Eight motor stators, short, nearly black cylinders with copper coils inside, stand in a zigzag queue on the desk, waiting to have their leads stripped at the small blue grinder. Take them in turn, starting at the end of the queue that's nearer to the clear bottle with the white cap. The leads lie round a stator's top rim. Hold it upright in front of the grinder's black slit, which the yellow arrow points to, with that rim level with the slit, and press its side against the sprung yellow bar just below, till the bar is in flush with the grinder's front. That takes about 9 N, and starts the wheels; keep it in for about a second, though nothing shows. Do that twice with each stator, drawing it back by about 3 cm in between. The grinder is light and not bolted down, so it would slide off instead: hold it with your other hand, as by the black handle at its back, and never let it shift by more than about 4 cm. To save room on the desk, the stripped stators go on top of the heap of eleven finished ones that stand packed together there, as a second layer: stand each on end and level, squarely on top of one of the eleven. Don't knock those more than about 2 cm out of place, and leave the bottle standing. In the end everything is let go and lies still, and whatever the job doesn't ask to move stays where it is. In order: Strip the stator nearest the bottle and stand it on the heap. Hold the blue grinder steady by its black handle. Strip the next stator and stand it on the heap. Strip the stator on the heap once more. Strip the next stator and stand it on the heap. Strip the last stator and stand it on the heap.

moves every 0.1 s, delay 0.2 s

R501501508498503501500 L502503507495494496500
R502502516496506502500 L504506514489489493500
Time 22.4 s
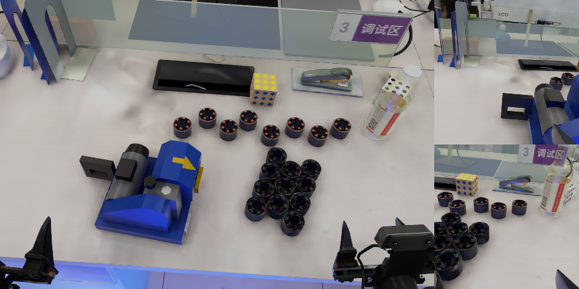C554 R573648317496519598600494505088 L432638313512503599599494488088

R505498533495514505493 L502504521485480490490
R508492547495520508493 L501501525484475487490
R511491559495525510490 L501502527484472485489
R511494564493527511494 L501505527483472484494
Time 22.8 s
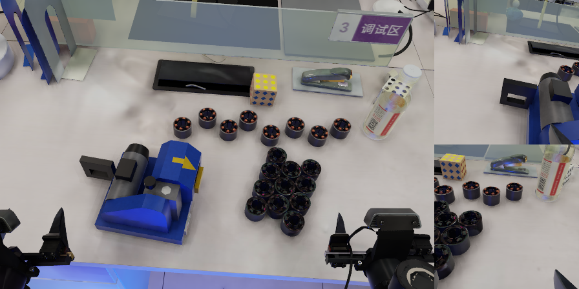C554 R573653325505533594600495496084 L436642318500522598599486503081

R511499565491528511491 L502509525481473484491
R511505563488529511494 L503513523480474485494
R511510559486529511491 L504514522479474486491
R512512556485528511493 L504514520478474486494
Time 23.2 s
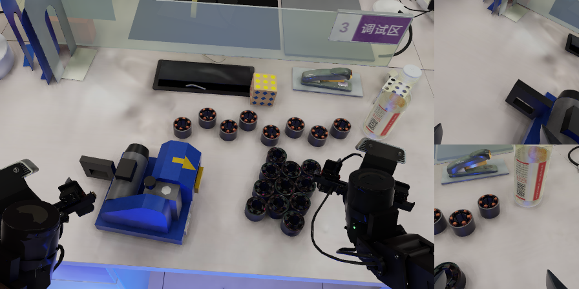C554 R576651351531546583593504464072 L438644330476547585588474539069

R513512554484528510491 L503514519478474486491
R513512551483528509494 L504516518478475486494
R511515538485525508493 L505516517477475486491
R510517525486522506495 L506514516476475486494
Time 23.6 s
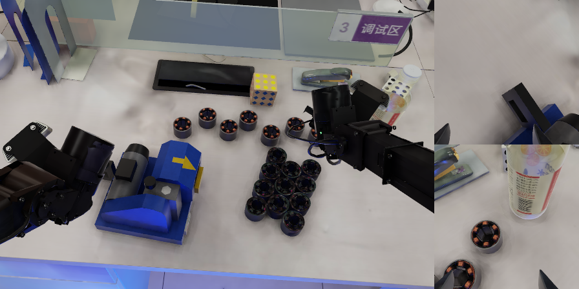C554 R578655377548565559575506434061 L442648341464572559566474571058

R507517508489516504500 L506513514476475486491
R505517497492512503500 L506513513476476486494
R503509494495507501500 L504511508479480489493
R503502496498503501500 L502508503483484492500
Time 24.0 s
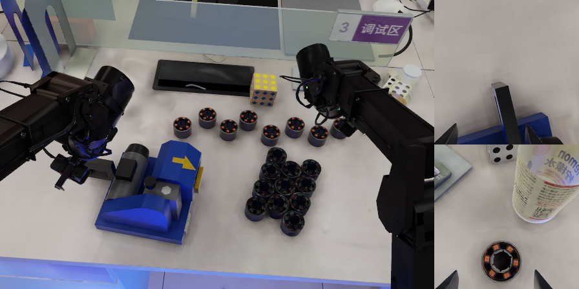C554 R580661388554576537557499418055 L446653351467591526536487592047

R503498497 L500503497489491496500
R502497498 L499500493494496499500
R502496498 L498498493497499501500
R502496498 L497499495
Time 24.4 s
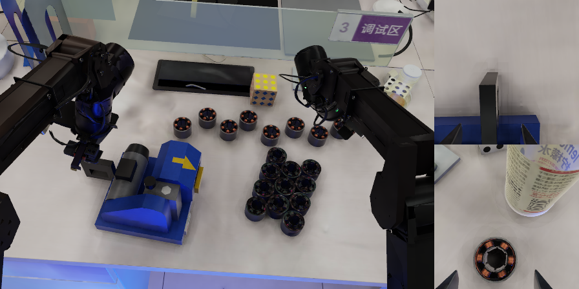C554 R580664387554578532554498416055 L447656355474596505519499598042

R501497498 L498499496
R501497498 L497499496
R501497499 L498499496
L498499498
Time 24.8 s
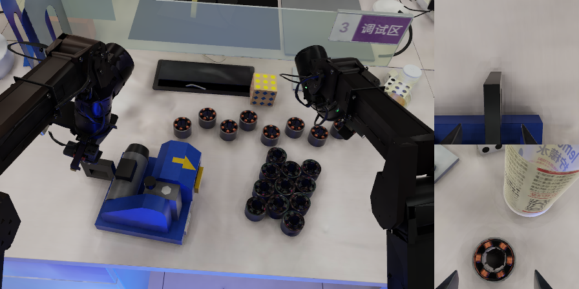C554 R580663387554578532554498416055 L447656355474596504518501598042

hold
hold
hold
hold
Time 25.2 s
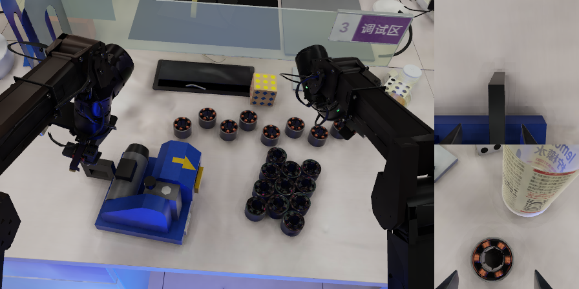C554 R580663387554578532553497415055 L447656354474596503518502598042

R502503502 L500503500
R503507504 L500506500
R505514507 L501510501
R506521510 L501513503
R505525509 L501514503
R503524507 L501513503
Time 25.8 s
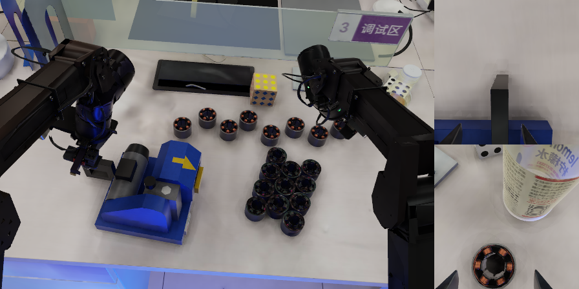C554 R582665388555577532553499415055 L446659353473596502518503598042

R500522505 L501513503
R499523502 L501513502
R499521501 L500510502
R499517501 L500507502
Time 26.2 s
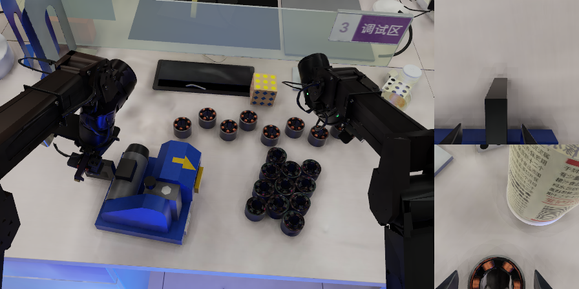C554 R583672390555577532552499415055 L447664353473596502518503598042

R499511501499499500473 L501503502501500499460
R499508501499500500473 L501501502501500499460
R498507500499499500485 L501500501500500500473
R498507500499499500485 L500500500500500500486
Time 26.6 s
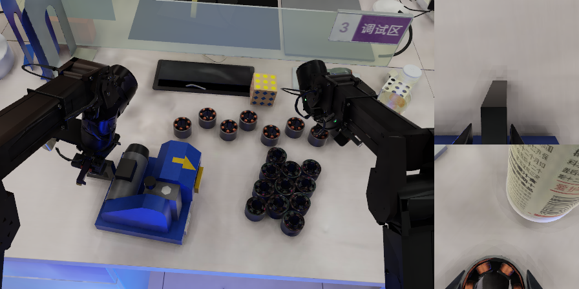C554 R584675390555577532552498415044 L447667354473596503518502598020

R498507501499499500485 L500500500500500500486
R498507501 L500500500500500500486
R498499501500498501490
R498491501500497501490
R495479499500485501490 L501501499
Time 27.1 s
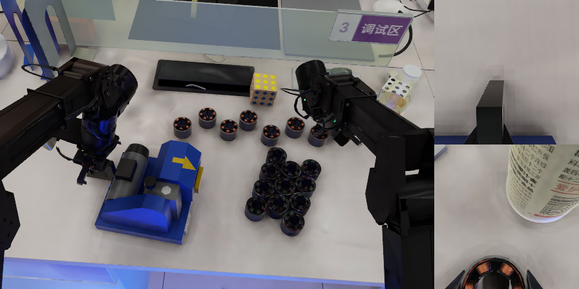C554 R584675390556577532553497415044 L447667354473596504518501598014

R492468497500474501490 L502502499
R480465494502468500490 L503503499
R472469491504466499490 L504505499
R465479486502464499490 L505506498
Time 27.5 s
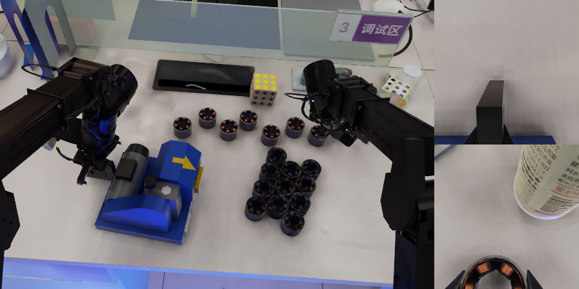C554 R581670387546579540569497428044 L447667354473596504518501598014

R460481485502463500490 L506506498
R457485483502463501490 L506506498
R459486483503464500490 L506506498
R460489484504464500490 L506506498
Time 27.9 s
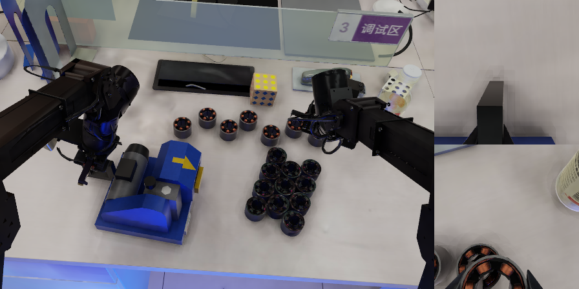C554 R569664379523580555593498464044 L447667354472596504518501598014

R460491483504464500490 L506506498
R458493482504463501490 L506506498
R458494481504463501490 L506506498498500497490
R457494481504463501490 L506506498498500497490
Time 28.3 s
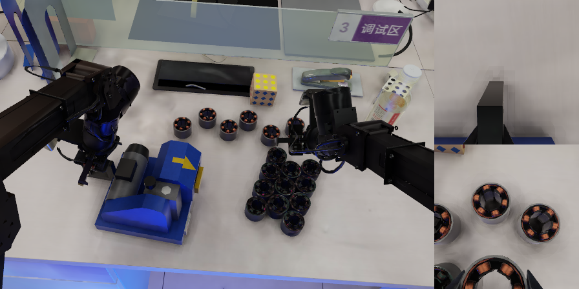C554 R556663370496580559600499507044 L447667354471596505518501598014

R457494480504463501490 L506505498498500497490
R457494478504463502490 L506506498498500497490
R457495476503463502490 L506505498498500497490
R457497475502463502490 L506505498498500497490
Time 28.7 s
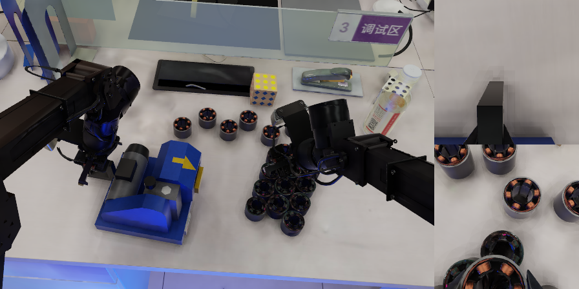C554 R541663361470580552587500550044 L447667354471596505518501598014

R457497474501463502490 L506505498498500497490
R457497474501462502490 L505505498498500497490
R457499472501462503490 L505505498499500497490
R459499476501467503490 L506505498499500497490
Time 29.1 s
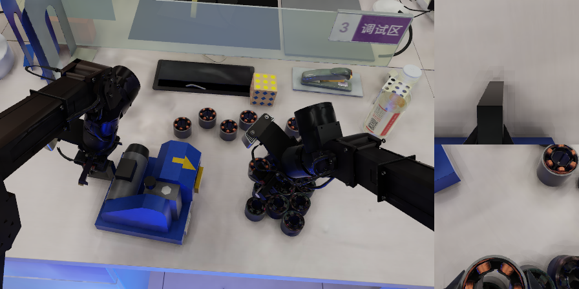C554 R527664352450580534557501582044 L447667354471596504518501598014

R461498480501472503490 L506505498498500497490
R468496489501482503490 L506505498498500497490
R475495495500491504490 L505505498498500497490
R485495498499497503490 L505505498498500497490
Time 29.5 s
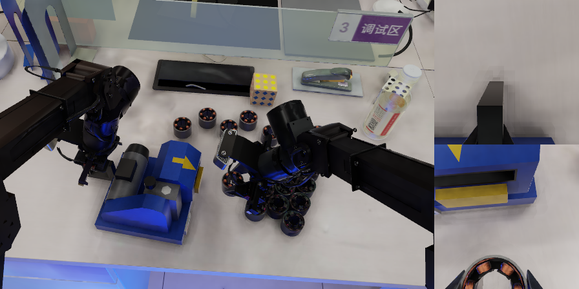C554 R514665344441580513523501597044 L447667354471596505518501598014

R492495499499498503490 L506505498498500497490
R495495499499499503490 L505505498498500497490
R495496498500499503490 L505505498498500497490
R495496499500499503490 L506505498498500497490
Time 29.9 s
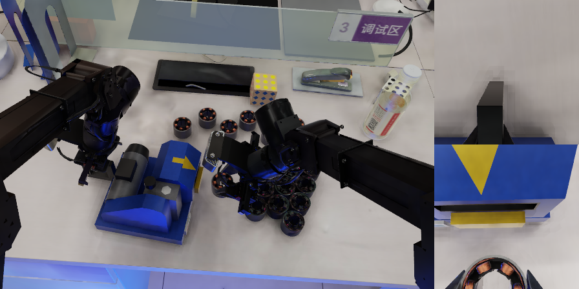C554 R510665344440580511519501598044 L447667354471596505518501598014

R495496499500499503490 L506505498498500497490
R496495499500499503490 L505505498498500497490
R497496499 L505505498499500497490
R498497500 L506505498499501497490
R499498500 L506505499498501497490
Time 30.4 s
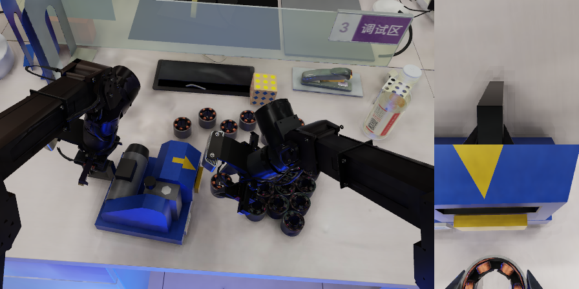C554 R510664343439579510518501598044 L447667354471596504518501598014

L505505498498500497490
L505505498498500497490
L506505498498500497490
L506505498498500497490
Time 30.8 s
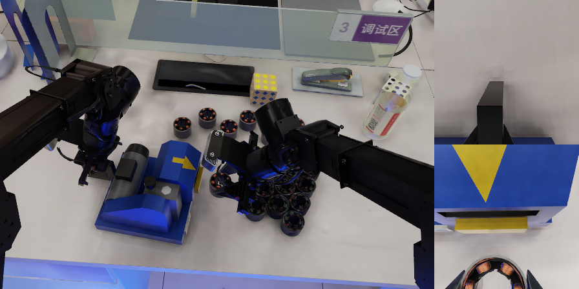C554 R509664343438578510518501598044 L447667354471596505518501598014

L506505498498500497490
L505505498498500497490
R499497499500498500490 L505505498499500497490
R499494499 L506505498499501497490
R493495500 L506505499498500497490
R488498501 L505505498498500497490
R483500502500498500490 L505505498498500497490
R481503503500499501490 L506505498499501497490
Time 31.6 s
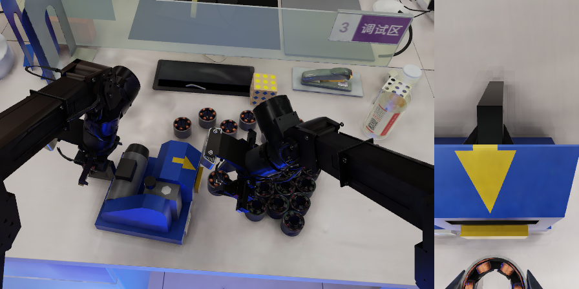C554 R507662343437577510516501599044 L447667354471596505517501598014

R483503503 L506505498499501497490
R478502504502499503490 L506505499498500497490
R480502504503498503490 L505505498498500497490
R481502504503498504490 L506505498498500497490
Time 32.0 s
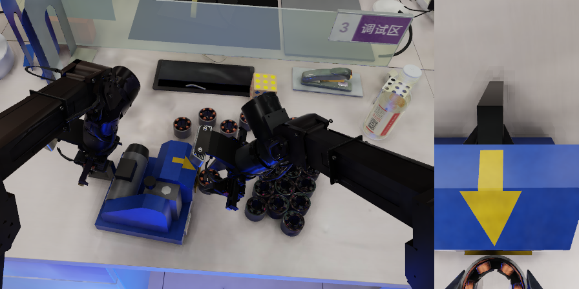C554 R503661344437577509517503599044 L447667354471596505517500598014

R483501502503497504490 L508505498498501497490
R484501501503497503490 L509505497498501496490
R485500501503497503490 L510505497498501496490
R485501501502497503490 L510505497498501496490
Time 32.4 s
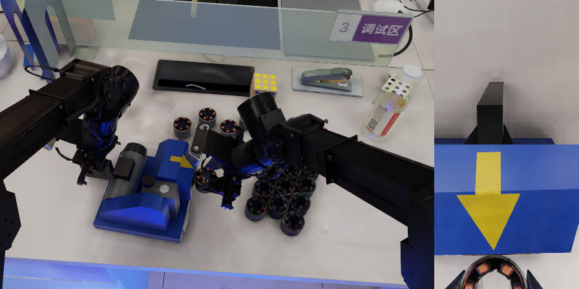C554 R502661345437577509518502598044 L446667354470595505517501599014

R485501501502497503490 L509505497498501496490
R485500500503497503490 L510505497498501496490
R486500500503497503490 L510505497498501495490
R486501500503497503490 L510505497498501495490
R486501500503497503490 L510505497498501495490
R486501500503497503490 L510505497498501495490
R486500500503497503490 L510505497498501495490
R486501500503497503490 L511505497498501495490
R492501500502497502490 L511505497498501495490
R499501499502497500490 L510505497498501495490
R507502497501498499490 L510505497498501495490
R513503497500498498490 L510505497498501495490
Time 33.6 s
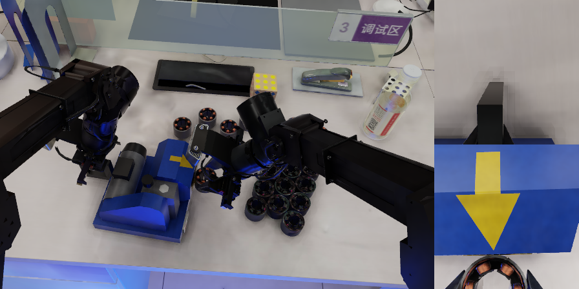C554 R502661345437577510518502598044 L445667354469595505517500599014

R518503496 L510505497498501495490
R525502495 L510505497498501495490
R523501496 L511505497498501495490
R515500497 L510505497498501495490
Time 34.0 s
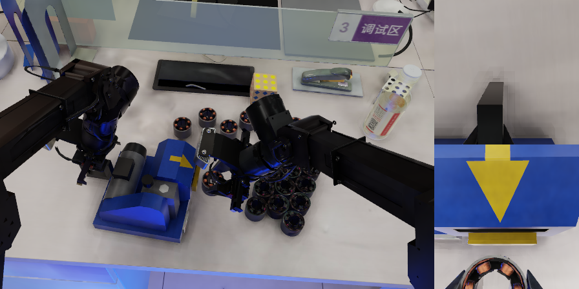C554 R507662343438578508516502599044 L445667354469595505517500599014

R502501497 L510505497498501495490
R494502499 L511505497498501495490
R485502501 L510505497498501495490
R479502504 L510505497498501495490
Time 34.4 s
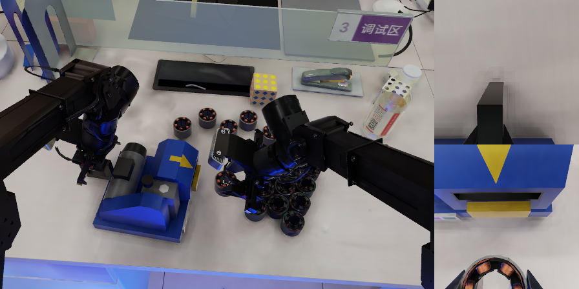C554 R511662343438578509516502599044 L445667354469595505517500599014

R478503505500501500490 L510505497498501495490
R481503506501501500490 L511505497498501495490
R484503506501501501490 L511505497498501495490
R482502507502500502490 L510505497498501495490
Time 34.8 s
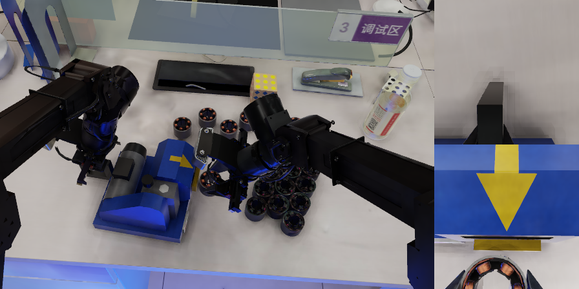C554 R504661343436577507514502599044 L445667354469595505517500599014

R481501507504499503490 L510505497498501495490
R484501507504499503490 L511505497498501495490
R485501506504499503490 L511505497498501495490
R486501506505498503490 L511505497498501495490
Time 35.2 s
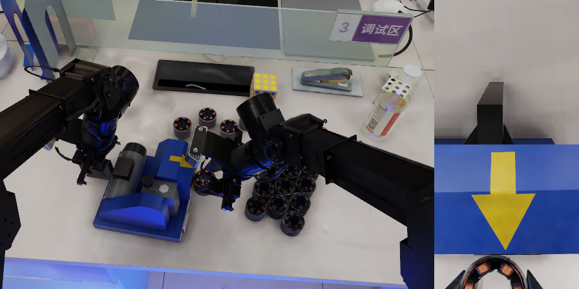C554 R501661343436577507516504599044 L445667354469595505516500599014

R486501506505498503490 L511505497498501495490
R486501506505498503490 L511505496498501495490
R486501506505498503490 L512505496498501495490
R487501505505498502490 L512505496498502495490
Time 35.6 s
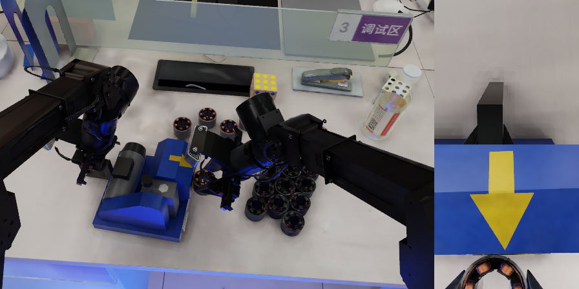C554 R501661343436577507517504599044 L445667355469595505516500599014

R487501505504498502490 L512505496498502495490
R487501505504498502490 L512505497497502495490
R487501505504498502490 L512505496497502495490
R487501505504498502490 L512505496497502495490
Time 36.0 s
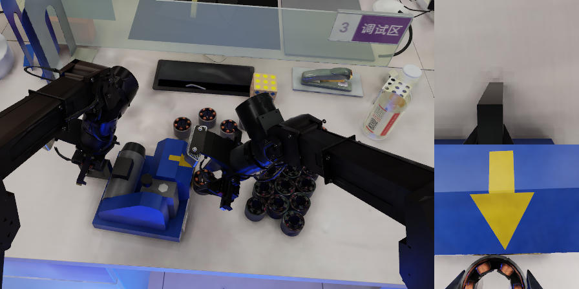C554 R501662343436577508517504599044 L445667355469595505516500599014

R487501504504498502490 L513505496498502494490
R488501504504498503490 L512505496498502494490
R495501504504498501490 L513505496498502494490
R502501503503499500490 L513505496497502495490
R510502501503499498490 L513505496497502494490
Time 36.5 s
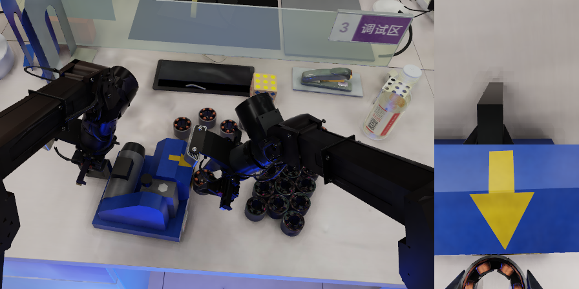C554 R501662344436577508517504599044 L445667355469595505516500599014

R516503501502499498490 L513505496497502494490
R520501500502500498490 L513505496497502494490
R526498498501502498490 L513505496497502494490
R527498496500515499490 L513505496497502494490
